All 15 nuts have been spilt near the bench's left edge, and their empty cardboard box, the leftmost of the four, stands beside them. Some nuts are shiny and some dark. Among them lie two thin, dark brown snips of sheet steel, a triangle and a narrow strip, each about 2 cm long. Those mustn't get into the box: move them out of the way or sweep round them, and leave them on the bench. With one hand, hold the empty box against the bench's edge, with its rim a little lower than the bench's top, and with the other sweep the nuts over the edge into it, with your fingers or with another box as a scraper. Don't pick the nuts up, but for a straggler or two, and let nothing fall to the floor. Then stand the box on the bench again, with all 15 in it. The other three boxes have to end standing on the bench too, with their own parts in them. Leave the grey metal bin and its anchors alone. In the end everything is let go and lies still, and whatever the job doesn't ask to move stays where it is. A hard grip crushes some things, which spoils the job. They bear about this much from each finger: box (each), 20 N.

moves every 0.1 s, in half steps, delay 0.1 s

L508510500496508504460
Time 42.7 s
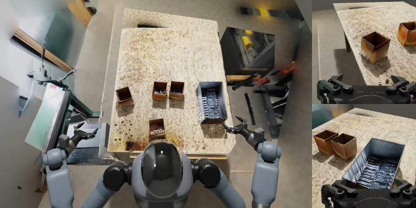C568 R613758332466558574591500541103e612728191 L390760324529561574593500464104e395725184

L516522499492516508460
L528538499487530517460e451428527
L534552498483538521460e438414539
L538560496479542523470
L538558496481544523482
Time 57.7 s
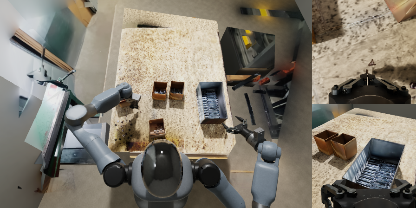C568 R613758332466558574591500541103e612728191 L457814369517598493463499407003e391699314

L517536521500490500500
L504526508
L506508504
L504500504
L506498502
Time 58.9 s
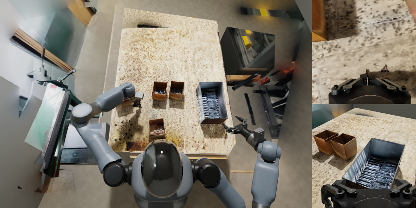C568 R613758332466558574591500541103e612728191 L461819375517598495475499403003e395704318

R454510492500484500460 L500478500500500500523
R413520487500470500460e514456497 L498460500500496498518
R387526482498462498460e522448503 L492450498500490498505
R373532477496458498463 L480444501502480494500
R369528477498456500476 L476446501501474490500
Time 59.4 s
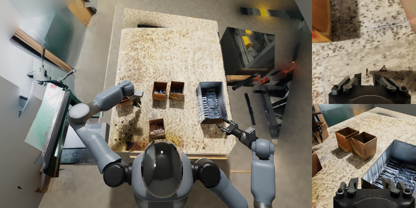C568 R594761329451558565580499561044e615722192 L461810375519598496480500402025e393700315

R369528477500456500490 L470450502501472488500
R369528477500456500500 L474452499501472488500
R367526475498456500500 L472454499501470488500
R369526475498456500500 L472454499501472488500
R371524477500456500500 L472454499501472488500e465482452
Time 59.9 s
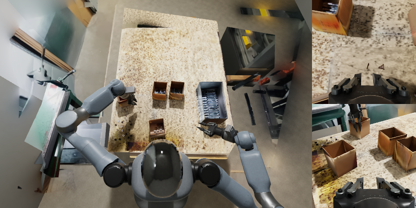C568 R561769324430559541551500586027e626718205 L455798375530595503506501400025e382698304

R371526477500456500500 L472454501501470488500e467478452
R371526475500456498500 L462456500501470490500
R371526475500456498500 L456460500501472490500
R373524475500456500500 L444470501501474490500
R374526473498454500500 L432476502501476490500
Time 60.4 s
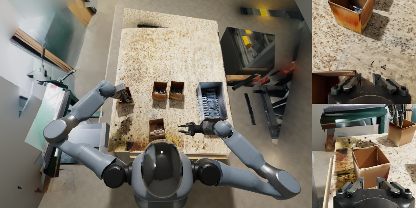C568 R528775319420559512514499599027e639710240 L447787376537592513531500405025e374696292

R385536476498460498500 L432494502502484494500e480488457
R391546478500466496500 L440504503502492498500e491484474
R423548482498480498500 L450508501
R449544489498490500500 L460508500
R480528497 L478506499
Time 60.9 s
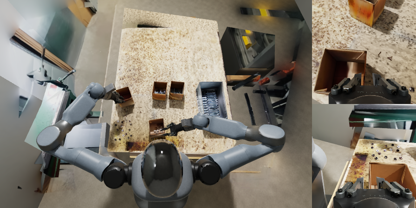C568 R502784314421560489486499599027e634697287 L434786377539590517540500408025e370695284

R494510498 L488504499
L494502498
L494502498
L494502498
L494502496
L494502498
hold
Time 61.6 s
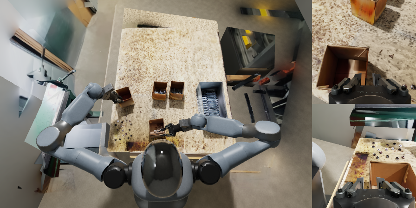C568 R500787314421560488485500599027e632697292 L432787377539590517540500408025e370695283

hold
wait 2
R500510500500502500495 L506514502498502500495
R498520500500502500495 L510526505498504500495
R494530496500502500490 L518536507500504500492
R490532497500502498493 L520538509500502500494
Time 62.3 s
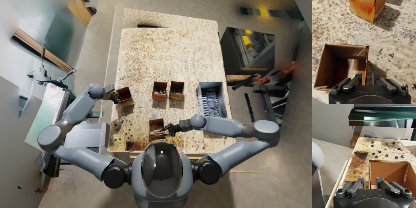C568 R499789314420560490487499599022e631698293 L433790378539590516539500408021e371695285

R488530495498500498495 L520536505
R488526497 L518532507e513494525
R494516498 L512518505e511490517
R500506498 L506504504
L504496506
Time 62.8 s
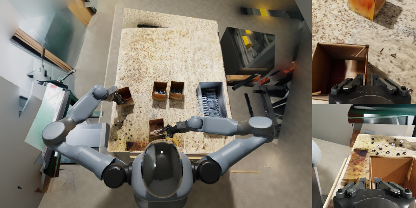C568 R497795314421560489487500599017e629700298 L436798378539591516539499408017e373696289

L506498504
L506498504
L504498502
hold
hold
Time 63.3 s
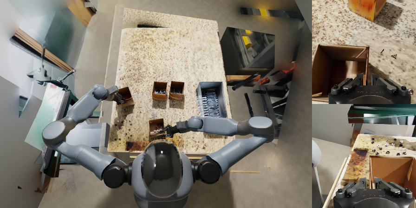C568 R497795314421560489487500599017e629700298 L436797379539591516539499408017e373696290

hold
R500500500500500500495 L500500500500502500495
R500500500500500500495 L500502500500500500495
R500500500500500500492 L498502500500500500492
R500500500500500500493 L500500498500500500493
L500500498500500500495
hold
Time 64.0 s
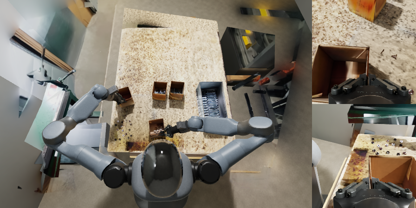C568 R497795314421560489487500599005e629700298 L436797379540590516538499408006e373696290

hold
hold
hold
R500494500500500500496 L496480496500500500496
R500488500 L492458492
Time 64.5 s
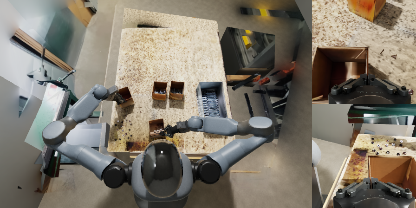C568 R497795314421560489487500599003e629700298 L436797379539591516538499408003e372695289

R496480502 L466458470502506500500
R490474505502500502505 L445472447502512500505
R480478507502502502500 L426492424498514498500
R476486509 L420496416500518498500
R471492512500502500500 L411498412500518500500
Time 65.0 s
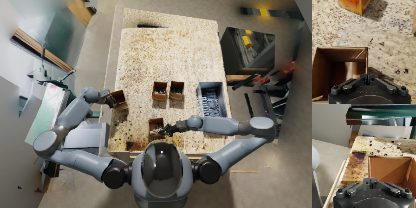C568 R496791315421560491488500599003e629699298 L426790369540591513530500405003e368695278

R469498516 L413496412500518500500
R463500520500504500500 L415496414500516498500
R459502522500506500500 L415498412500516498500
R455502522500506500500 L413498414500516498500
R453502524 L412498416500516500500
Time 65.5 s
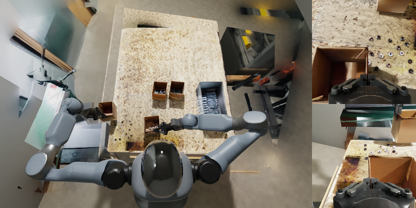C568 R486791319420560494492500600003e622701307 L401791342542591504511499401003e362703252

R453500524502504500500 L414508420502516500500
R453500526502506500500 L422518426502514498500
R453500522500506500500 L449554449500508498500
R453502524500506500500 L479584473
R457502522500506500500 L499600482
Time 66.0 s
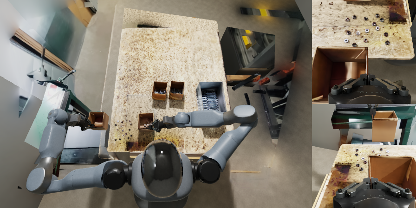C568 R475791326420560498497500600003e614703317 L384798326543590500499501400003e363710240

R461500522 L508600492
R467500518500504502500 L512598495
R473500517 L510598493
R480500509 L506580494
R483498511502502500500 L504564492
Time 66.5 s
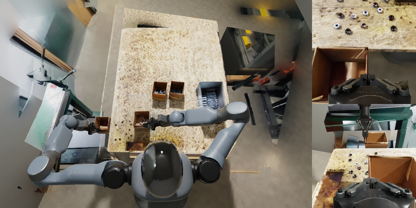C568 R467792330420560500501500600003e607706322 L386823324543590500499501400003e362705249

R490498507 L502534496
R496498498 L500510496
R498498500
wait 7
R478506499 L502500500
R458514500 L504500500
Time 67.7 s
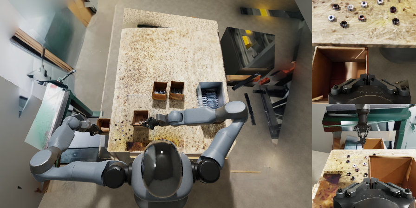C568 R464792331420560502502499600003e604707324 L387829324543590499499500400003e362704255

R442510501 L506500500
R438504505 L508500500
R432500504e434500535 L506500500
R434502503e430496534
R434500505
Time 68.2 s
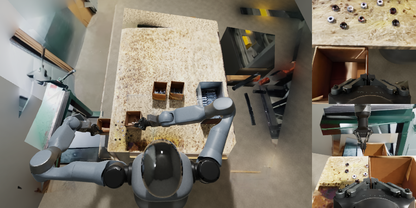C568 R449794330420560501502500600003e591710332 L387829323543590499499499400003e362704255

R434498509
R432498508
R432500506
R438500507
R446502507e446500511
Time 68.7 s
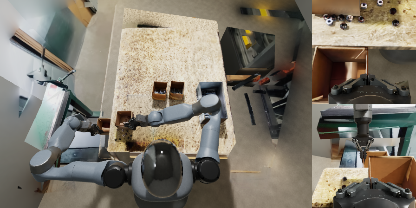C568 R433793331420560501501500600003e576712337 L388829324543590499499499400003e362704255

R472502507e468496508
R492500506
R502500508
R502500506
R502500506
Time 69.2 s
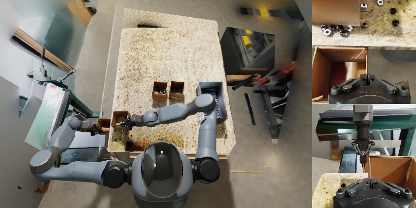C568 R427794331420560501501500600003e569713339 L388829324543590499499500400003e362704255

R502500506
R500500504
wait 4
L500500506
L501500512
R486500501 L499500518
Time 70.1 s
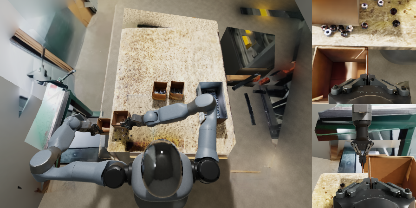C568 R427794331420560502502500600003e568713339 L388829324543590499499500400003e362704255

R472500499 L501500520500500502500
R462500498 L501500512
R462500498 L502500504
R460500498
R460500500
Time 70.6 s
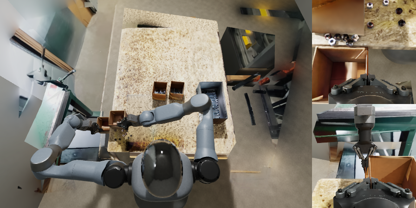C568 R419794331420560502502499600003e562714339 L388829327542591500500500400003e363703258

R462500498
R464502500
R480502499
R494502498
R524492499
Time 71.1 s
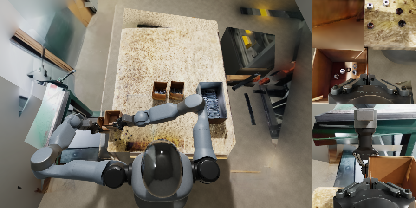C568 R412793331420560502502499600003e557715340 L388829327542591500500500400003e363703258

R546482498
R585478488
R613482472
R628494461 L499500484
R628496451 L498500468
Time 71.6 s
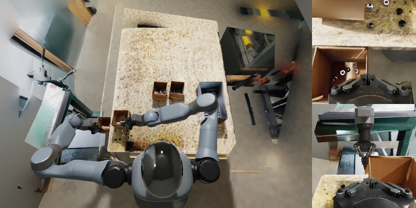C568 R431790331420560503503499600003e573710337 L388829327542591500499500400003e363703257

R628500453 L498500458
R624502457 L500500458
R597506469 L500498460
R569510480 L500498462
R534504490 L501498480
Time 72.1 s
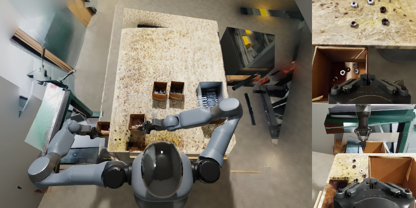C568 R460791323420560502502499600003e599705328 L387829317542591499499499400003e362706247

R512502495 L502498494
R500498492
R500498494
R500498494
R500500496
